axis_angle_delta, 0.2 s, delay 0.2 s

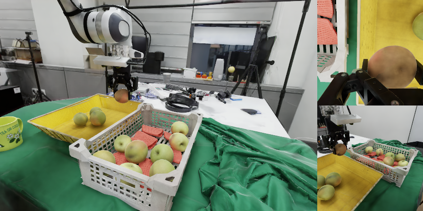R 632 114 149, -1 -1 -100, -11 99 -1, 69. Camera 93 -297 357, 86 38 -34, 42 -91 5

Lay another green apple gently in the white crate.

position: -3.8 -4.8 1.3; rotation: 0.27 -0.11 0.96 2.9; gripper: 2.9
